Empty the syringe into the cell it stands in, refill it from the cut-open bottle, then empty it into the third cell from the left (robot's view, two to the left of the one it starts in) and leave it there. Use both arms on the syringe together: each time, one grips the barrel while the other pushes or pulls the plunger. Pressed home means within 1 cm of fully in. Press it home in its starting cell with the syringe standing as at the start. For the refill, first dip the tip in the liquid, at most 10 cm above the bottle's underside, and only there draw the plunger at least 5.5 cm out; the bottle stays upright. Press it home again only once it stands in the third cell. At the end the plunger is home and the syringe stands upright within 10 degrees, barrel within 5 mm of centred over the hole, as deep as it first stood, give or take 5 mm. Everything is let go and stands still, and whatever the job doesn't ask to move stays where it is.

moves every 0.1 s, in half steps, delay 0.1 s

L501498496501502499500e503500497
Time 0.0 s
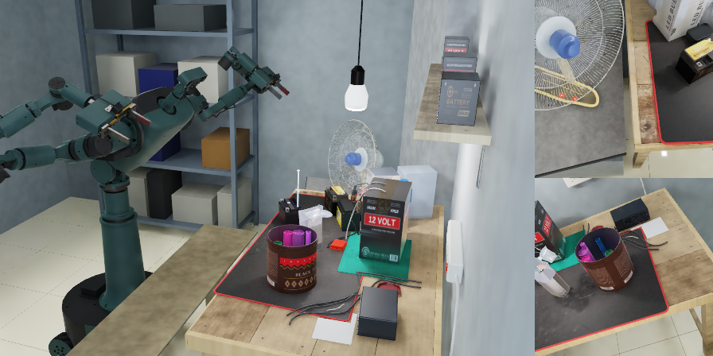C520 R409593599586540468455530416086e301604583 L519606799573562472464500407086e481597880

L503490484503506494500e509500490
L504480466507514490500e519498476
L504472447511522485500e528500463
L502466429510528480500e537504450
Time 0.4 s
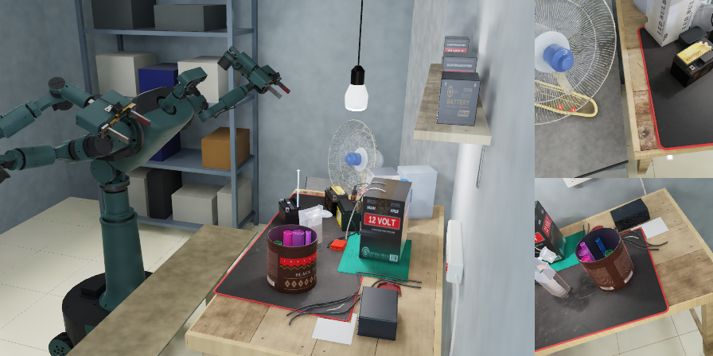C520 R409593599586540468455530416086e301604583 L519603793574559468457506410086e484597876

L497462414511534475500e543510437
L490460400511540475500e550518424
L482460388509544475500e552528409
L477460382504544474500e551542398
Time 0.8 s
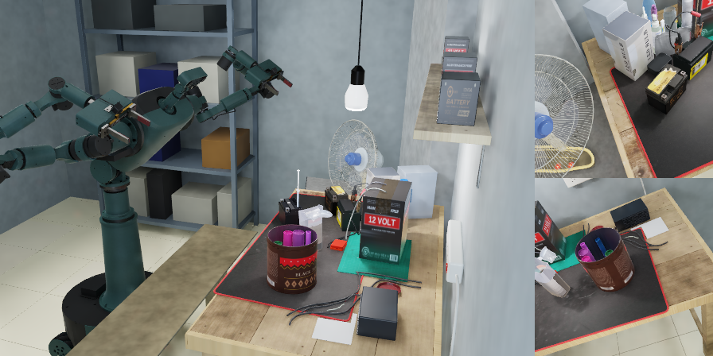C520 R409593599586540468455530416086e301604583 L518594773573548452436523426086e493600861

L474460382500544476500e546556386
L473464390495544479500e537572380
L479472398491540484500e524588377
L486478407487536488500e508598371
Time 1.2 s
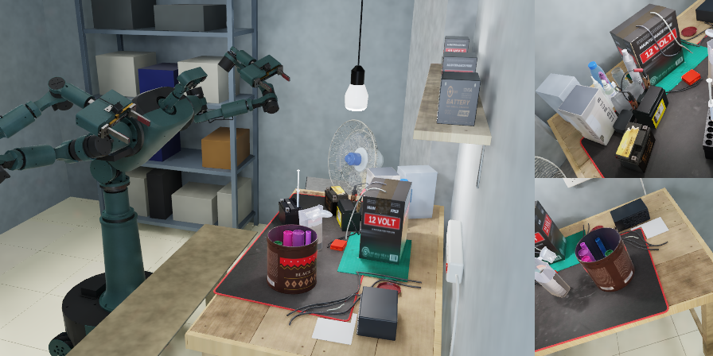C520 R409593599586540468455530416086e301604583 L512585749560535429421535450086e502613837

L498492418484530494500e491608372
L513510428483524501500e472614373
L528530439482518505500e452616379
L538554445485514511500e434614387
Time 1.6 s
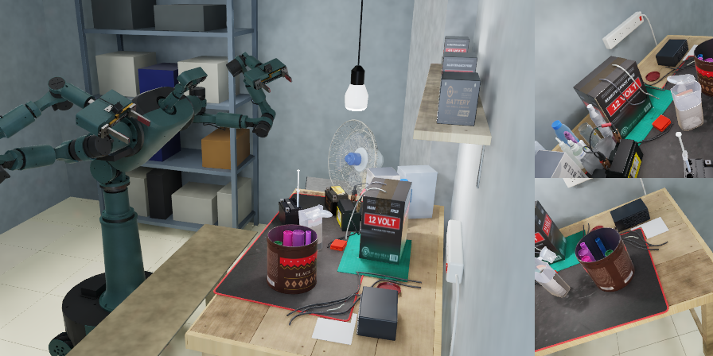C520 R409593599586540468455530416086e301604583 L513584732545523414413533464086e498636809

L543580449490510518500e419606395
L543604452493506520500e406596405
L537624455497502521500e398586419
L525636458500502524500e396572431
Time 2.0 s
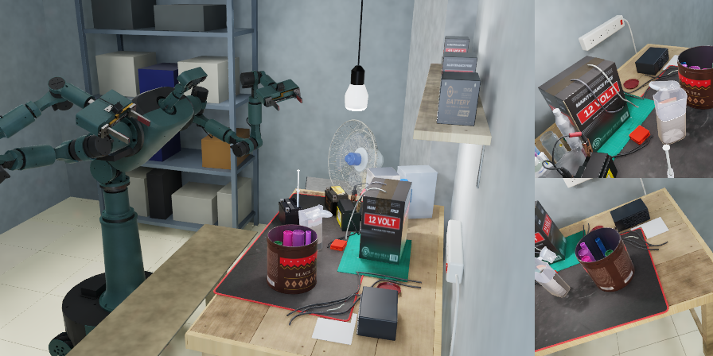C520 R409593599586540468455530416086e301604583 L522603721536522409407520468086e481658788

L509640460504502522500e399556442
L498634463505502521500e405542453
L488620468507504519500e417530461
L481600473505504515500e432518471
